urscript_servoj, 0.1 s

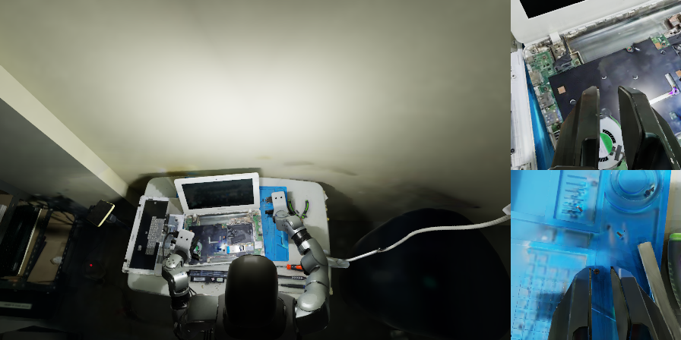R joints -63 -18 39 37 66 44 -27, 381 -68 15, 56 9 -83, 16 -99 1, 11. L joints 2 22 29 -40 5 63 -53, 235 237 87, 72 -24 -65, -31 -95 1, 12. Camera 13 -5 1187, 42 3 -91, 4 -100 -1
servoj([-1.0968, -0.3108, 0.6731, 0.6487, 1.1547, 0.7618, -0.4706]) # right
rq_move(221) # right
servoj([0.0316, 0.3902, 0.5063, -0.7032, 0.0917, 1.1044, -0.9226]) # left
rq_move(218) # left

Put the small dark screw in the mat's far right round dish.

servoj([-1.0980, -0.3055, 0.6846, 0.6657, 1.1423, 0.7497, -0.4488]) # right
rq_move(255) # right
rq_move(219) # left
